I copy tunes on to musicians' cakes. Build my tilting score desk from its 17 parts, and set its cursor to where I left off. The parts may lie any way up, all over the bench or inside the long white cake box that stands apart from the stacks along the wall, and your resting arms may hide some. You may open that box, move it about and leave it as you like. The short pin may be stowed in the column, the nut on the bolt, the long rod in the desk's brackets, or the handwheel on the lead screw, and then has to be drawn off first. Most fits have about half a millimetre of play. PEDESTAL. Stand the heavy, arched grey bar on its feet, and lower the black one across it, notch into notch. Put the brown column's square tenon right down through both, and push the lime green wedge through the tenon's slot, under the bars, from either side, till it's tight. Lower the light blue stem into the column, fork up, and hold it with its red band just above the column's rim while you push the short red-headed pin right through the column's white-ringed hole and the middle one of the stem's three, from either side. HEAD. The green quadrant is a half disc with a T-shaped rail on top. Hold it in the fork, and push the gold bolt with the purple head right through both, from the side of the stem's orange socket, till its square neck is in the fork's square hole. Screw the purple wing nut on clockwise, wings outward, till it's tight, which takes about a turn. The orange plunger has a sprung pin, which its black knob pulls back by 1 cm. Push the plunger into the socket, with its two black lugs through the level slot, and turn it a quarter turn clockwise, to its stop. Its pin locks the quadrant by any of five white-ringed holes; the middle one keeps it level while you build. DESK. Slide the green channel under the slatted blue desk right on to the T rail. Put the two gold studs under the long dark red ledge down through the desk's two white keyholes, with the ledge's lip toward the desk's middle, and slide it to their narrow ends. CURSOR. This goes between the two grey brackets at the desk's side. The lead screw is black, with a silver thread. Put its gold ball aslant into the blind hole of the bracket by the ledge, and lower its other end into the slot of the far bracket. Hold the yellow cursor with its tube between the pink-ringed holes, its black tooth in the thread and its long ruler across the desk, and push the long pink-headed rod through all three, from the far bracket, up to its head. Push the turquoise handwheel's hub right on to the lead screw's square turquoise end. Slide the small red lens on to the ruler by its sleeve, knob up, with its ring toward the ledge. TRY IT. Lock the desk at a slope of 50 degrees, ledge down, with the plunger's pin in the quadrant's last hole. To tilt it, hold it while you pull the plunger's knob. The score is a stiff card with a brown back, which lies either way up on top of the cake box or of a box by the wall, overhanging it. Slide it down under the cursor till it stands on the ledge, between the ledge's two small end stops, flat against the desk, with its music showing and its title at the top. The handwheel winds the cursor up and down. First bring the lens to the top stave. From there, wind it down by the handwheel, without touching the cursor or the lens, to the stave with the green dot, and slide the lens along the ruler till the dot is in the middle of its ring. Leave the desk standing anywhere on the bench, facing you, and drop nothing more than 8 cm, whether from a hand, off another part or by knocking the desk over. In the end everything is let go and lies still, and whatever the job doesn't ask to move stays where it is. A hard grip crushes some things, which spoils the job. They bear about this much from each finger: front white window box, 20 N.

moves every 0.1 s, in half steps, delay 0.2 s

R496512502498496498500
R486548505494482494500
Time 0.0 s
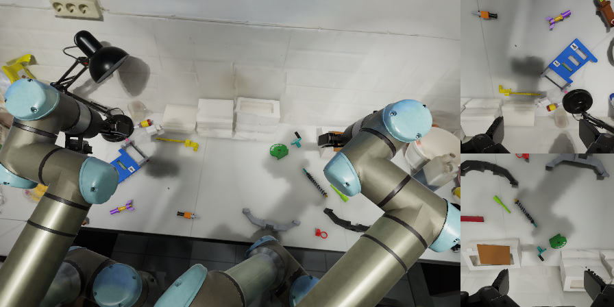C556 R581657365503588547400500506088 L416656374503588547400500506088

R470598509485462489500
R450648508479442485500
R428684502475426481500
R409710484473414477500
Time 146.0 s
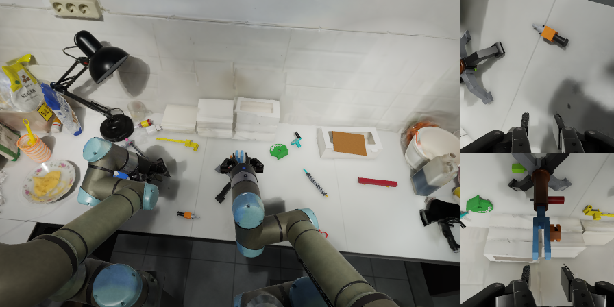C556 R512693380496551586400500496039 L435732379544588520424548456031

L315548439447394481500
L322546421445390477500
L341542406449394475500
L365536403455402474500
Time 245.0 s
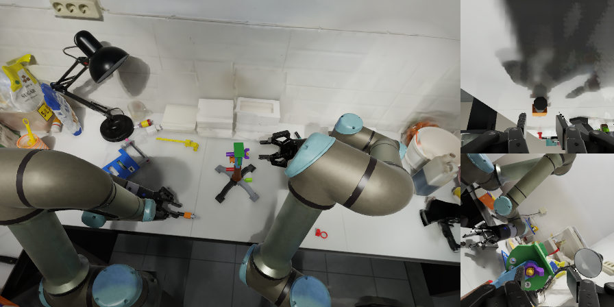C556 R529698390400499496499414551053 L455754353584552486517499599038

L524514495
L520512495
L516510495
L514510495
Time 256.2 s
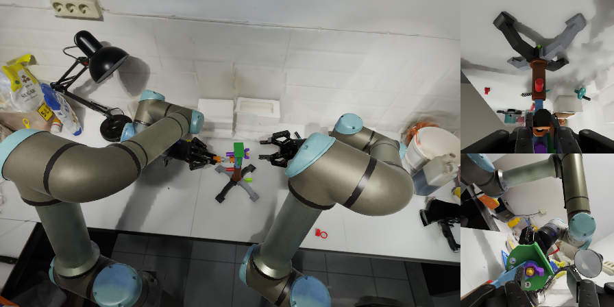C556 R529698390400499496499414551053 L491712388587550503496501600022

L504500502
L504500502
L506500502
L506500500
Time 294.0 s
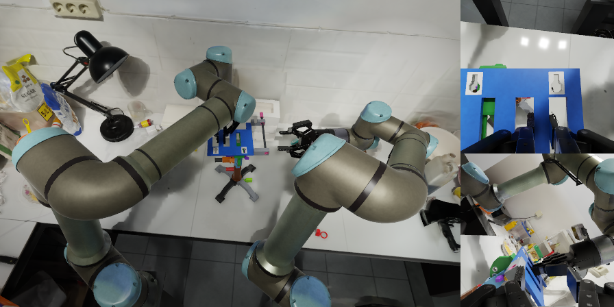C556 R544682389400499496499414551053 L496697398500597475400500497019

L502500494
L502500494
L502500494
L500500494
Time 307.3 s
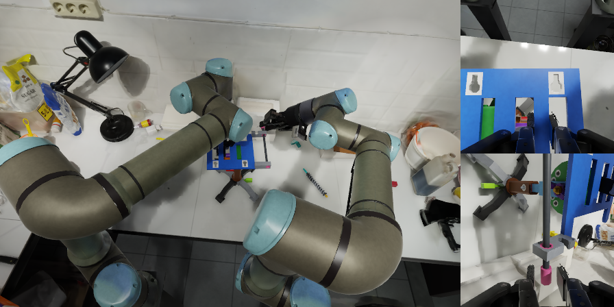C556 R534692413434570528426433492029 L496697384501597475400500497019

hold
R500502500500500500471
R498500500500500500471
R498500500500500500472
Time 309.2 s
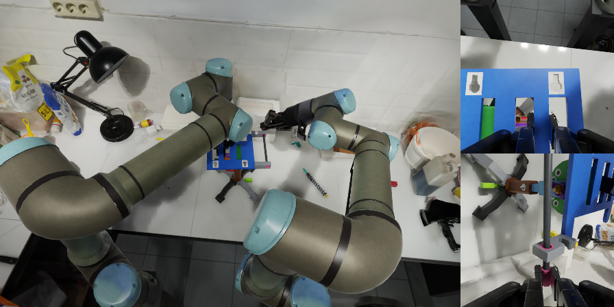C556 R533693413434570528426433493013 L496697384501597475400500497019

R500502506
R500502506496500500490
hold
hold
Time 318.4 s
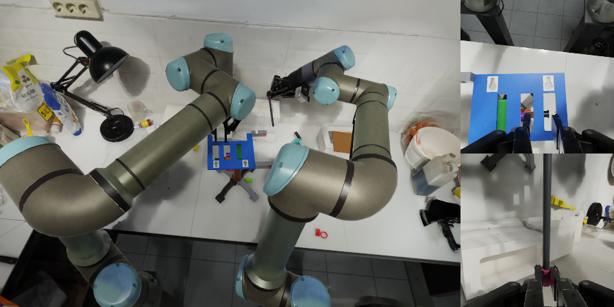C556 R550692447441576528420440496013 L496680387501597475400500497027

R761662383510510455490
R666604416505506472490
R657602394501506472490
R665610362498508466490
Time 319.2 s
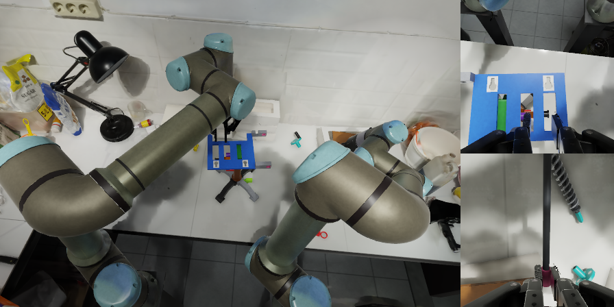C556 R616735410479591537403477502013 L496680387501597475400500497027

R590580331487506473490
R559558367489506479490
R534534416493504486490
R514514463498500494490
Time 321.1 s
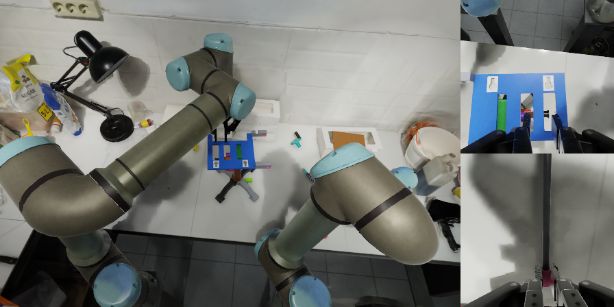C556 R637755373501596528400499507013 L496680387501597475400500497027

R500506500
R500508500
R500508500498500502490
R500508500
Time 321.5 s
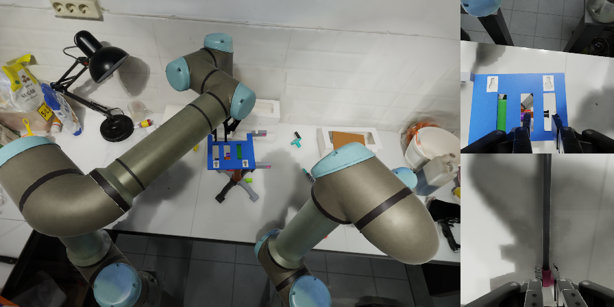C556 R637756373501596528400499507013 L496680387501597475400500497027

R500506500
R500506500
R500506500
R498508500
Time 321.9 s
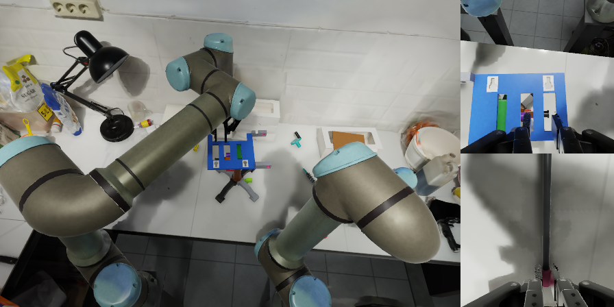C556 R637757373500596527400498507013 L496680387501597475400500497027

R498508500
R498508500
R500506500
R500506500498502500490
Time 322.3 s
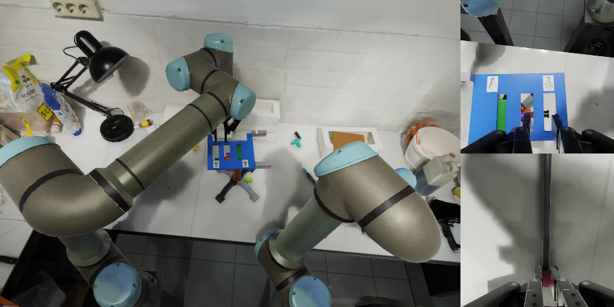C556 R637758373500596527400498507013 L496680387501597475400500497027

R500506500
R500506502
R500506502
R500506502
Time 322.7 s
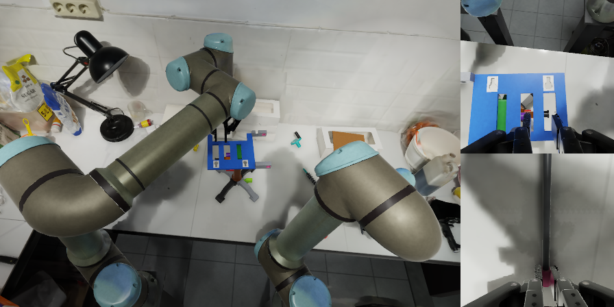C556 R637759373500596526400498508013 L496680387501597475400500497027

R500504500
R498504500
hold
R500500500
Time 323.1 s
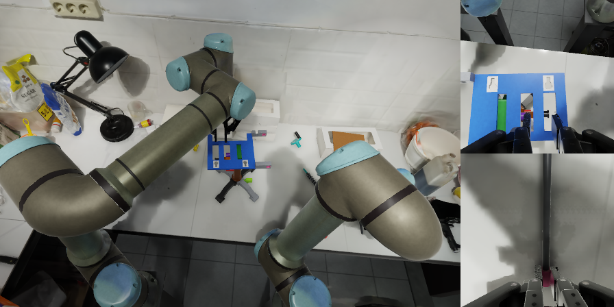C556 R637760373500596526400498508013 L496680387501597475400500497027

hold
R500498500
hold
R500498500500500500514
R500498500500500500511
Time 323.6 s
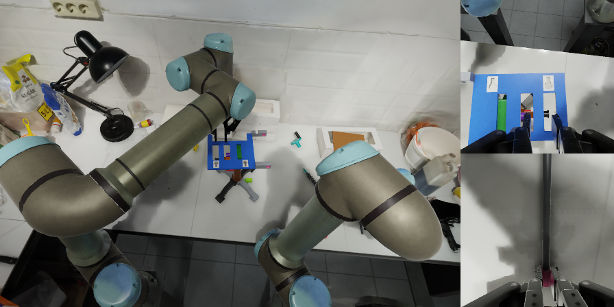C556 R637760373500597526400498508013 L496680387501597475400500497027

R500498500500500500511
hold
R502498500
hold
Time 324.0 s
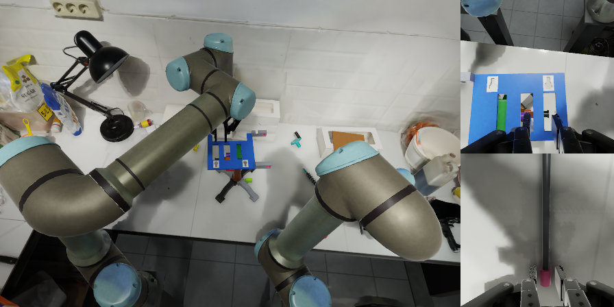C556 R637759373500597526400498508023 L496680387501597475400500497027

R500492498
R500486496
R500472492
R502464490
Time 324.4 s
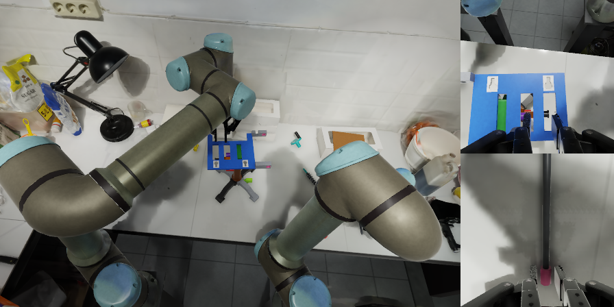C556 R637758373500597526400498508023 L496680387501597475400500497027

R502450490500500500512
R502444492500500500512
R500438494500500500512
R500438494
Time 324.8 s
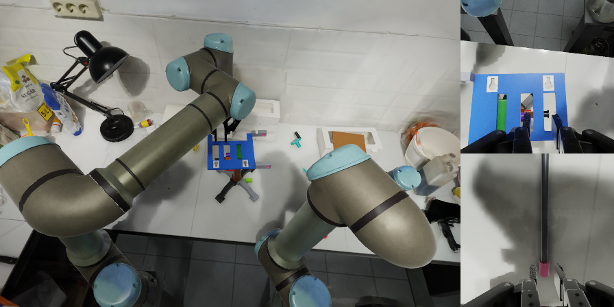C556 R637750371500597526400498508034 L496680387501597475400500497027

R500460496
R502484498
hold
hold
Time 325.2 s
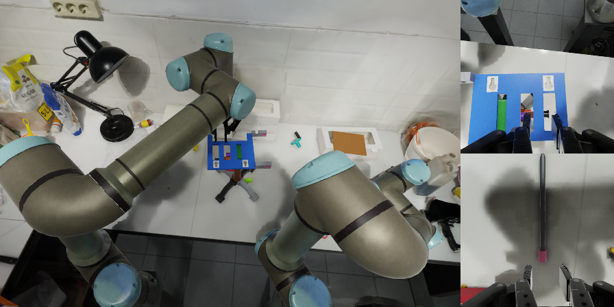C556 R637742370500597526400498508036 L496680387501597475400500497027

R500500500500498498500
R504500504500492498500
R506500508498482496500
R509500514496472494500
R511500515494462492500
R513500519492454490500
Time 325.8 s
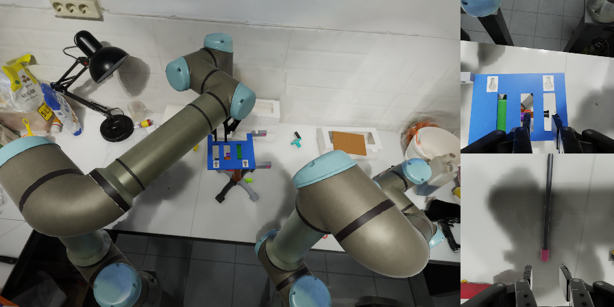C556 R638742371500597525400500498036 L496680387501597475400500497027

R515498523490448491500
R515498527489444489500
R517498529489440489500
R515500529490436491500
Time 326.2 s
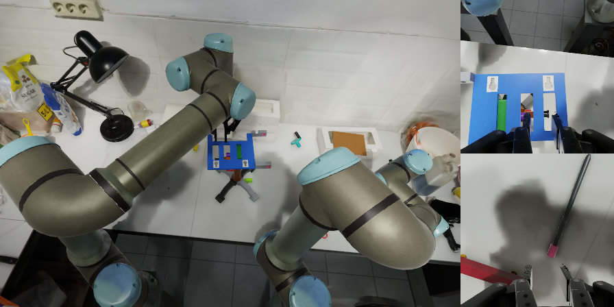C556 R641741375499598519406506467036 L496680387501597475400500497027

R516500531488432491500
R514500533488432493500
R514500533490434493500
R512500533490436495500
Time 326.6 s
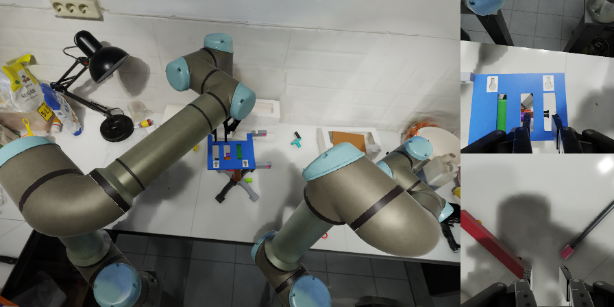C556 R644741381499599511428507431036 L496680387501597475400500497027

R512500531490438495500
R509498530490442495500
R507500526492448496500
R505500524492454498500
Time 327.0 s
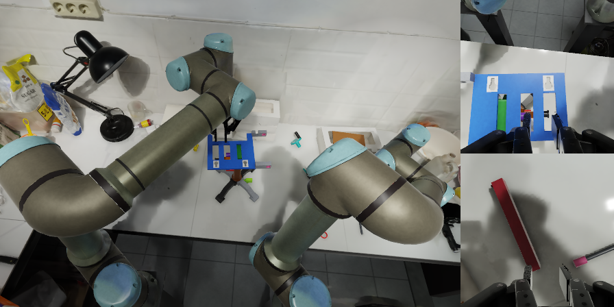C556 R647741387500600505461504408036 L496680387501597475400500497027

R503502520494462498500
R503500516496472498500
R500502508498484500500
R500500504498494500500
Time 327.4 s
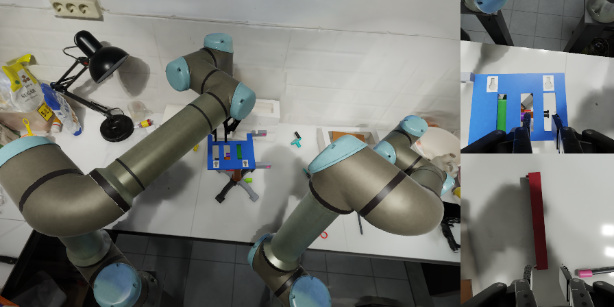C556 R648741390500600501486501401036 L496680387501597475400500497027

hold
hold
hold
hold
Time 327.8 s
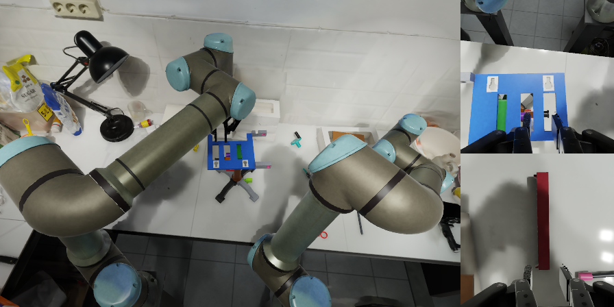C556 R648741391500600500488500401036 L496680387501597475400500497027

R506512500
R512522499
R518528497
R514520497
R514522497498500500500
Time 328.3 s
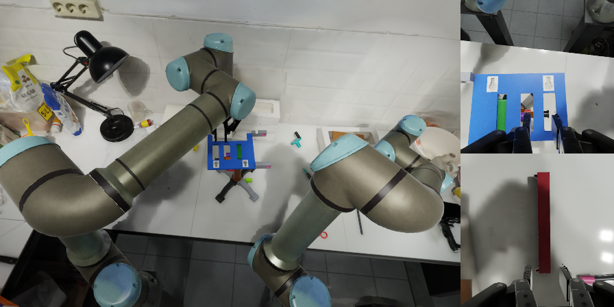C556 R649743391500600500489500401036 L496680387501597475400500497027

R514524497
R518528497
R514520497
R508524498
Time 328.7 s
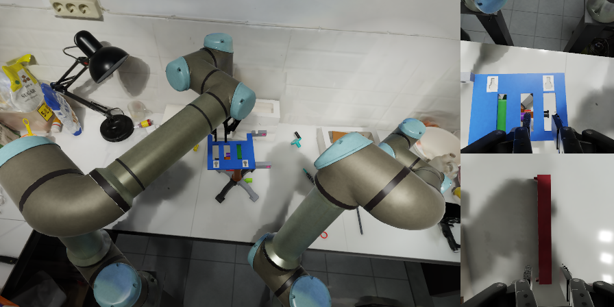C556 R652748391500600499489499401036 L496680387501597475400500497027

R504528498
R500528498
R500524498
R500520498
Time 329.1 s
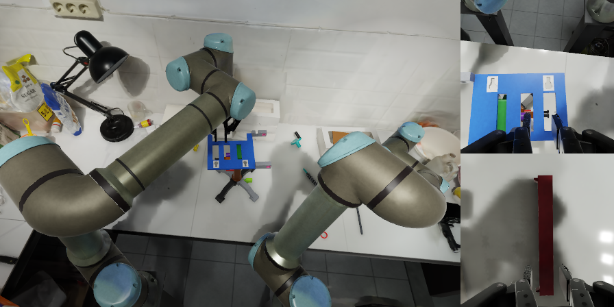C556 R653752391500600499489499401036 L496680387501597475400500497027

R500520498
R500516498
R500510498
R500506498
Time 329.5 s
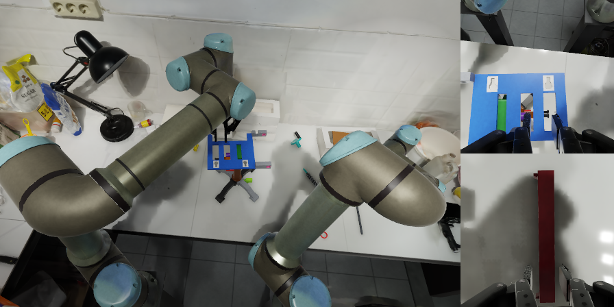C556 R653755391500600499489499401036 L496680387501597475400500497027

R500504498
R500504498
R502502498498500500465
R502502498498500500465
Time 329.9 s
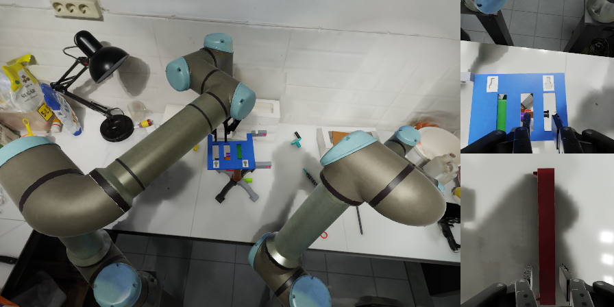C556 R653756390500600499489499401036 L496680387501597475400500497027

R500500498498500500465
R498500500500500500481
R498500500500500500481
R500500500500500500481
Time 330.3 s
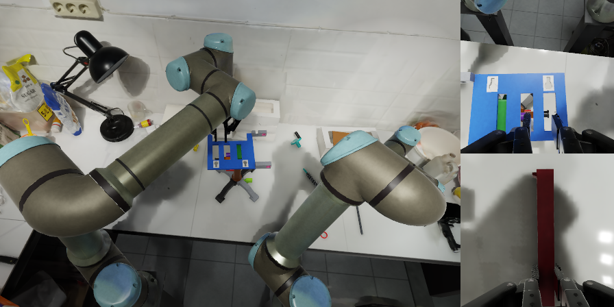C556 R653756390500600499489499401019 L496680387501597475400500497027

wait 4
R498492500
R500482500
R500460500
R502442502
R502432502
R502434502
R500458502
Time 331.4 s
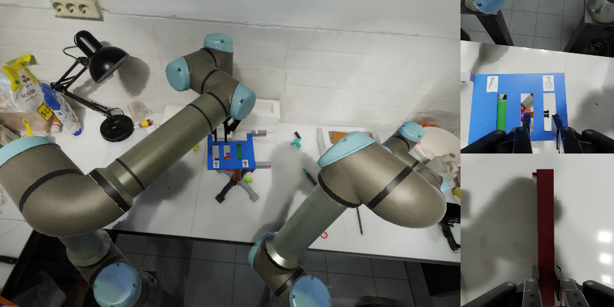C556 R653748390500600498489498401019 L496680387501597475400500497027

R500480500
hold
hold
hold
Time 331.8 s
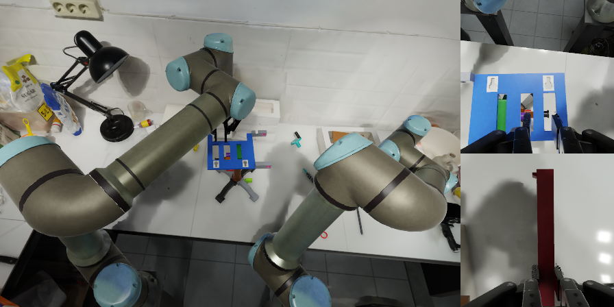C556 R653743390500600499488499401019 L496680387501597475400500497027

hold
L486506507504498500500
L449520527512492499500
L394538549522482499500
L341554562530474499500
L303564558536468500500
L282568543538466502500
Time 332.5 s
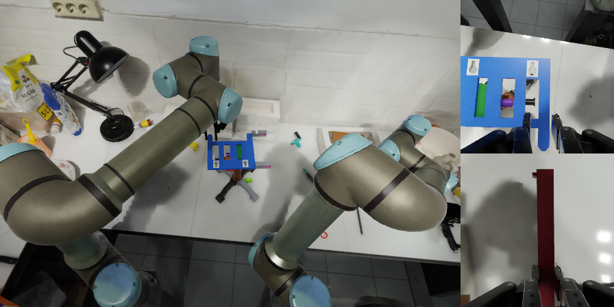C556 R653742390500600499489499401019 L480686394503599487401502488027

L281564523538464504500
L300558504534466506500
L339546492528472507500
L397530489518482505500
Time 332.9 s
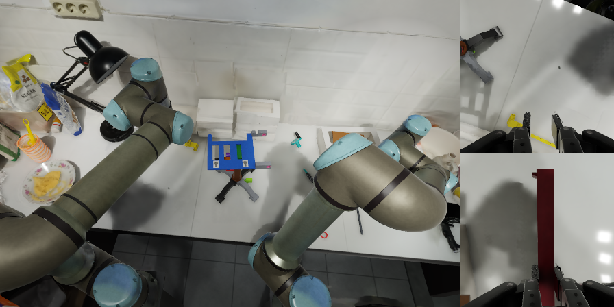C556 R653742390500600499489499401019 L440698400501599512406505467027

L454514494508492502500
L490504498
hold
hold
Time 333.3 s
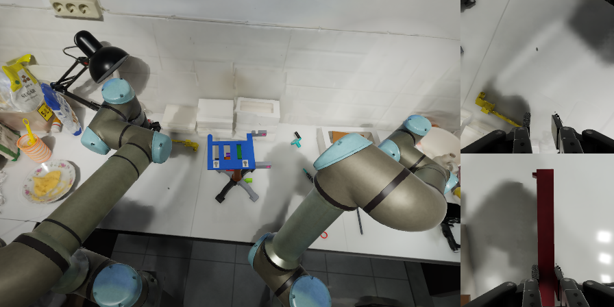C556 R653742390500600499489499401019 L427702399498598520408506460027

hold
R487490513
R446460543504500496490
R384418582510500494490
R315376607518498491490
R255348612522498493490
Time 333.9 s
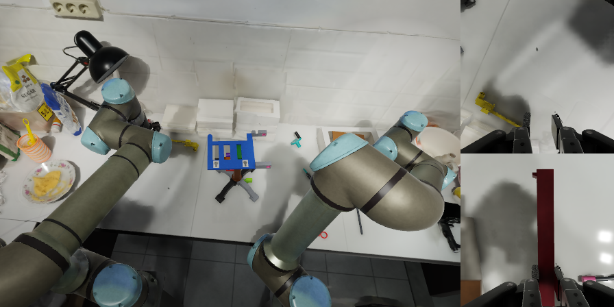C556 R644736397503600501489501401019 L428702399498598520408506460027

R327396571516498495490
R302388554518500499490
R256366538522498503490
R281382529518498503490
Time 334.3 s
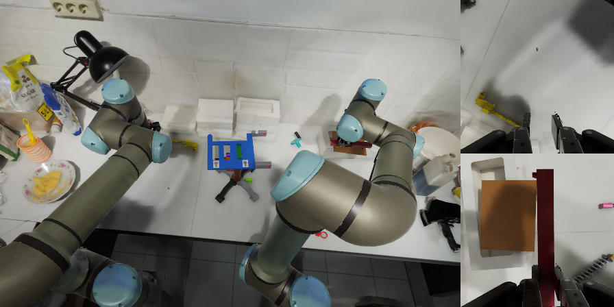C556 R610714412506599512490513401019 L428702399498598520408506460027

R288388499518498505490
R268380473520498509490
R296394474518498507490
R328412456514498509490
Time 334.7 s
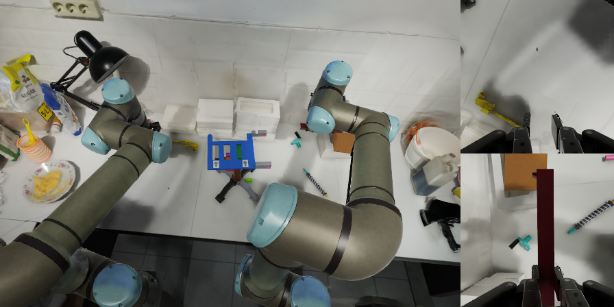C556 R563688415503596526491527404019 L428702399498598520408506460027

R335418442513498511490
R312402425515496513490
R389442447508498510490
R453476476504498504490
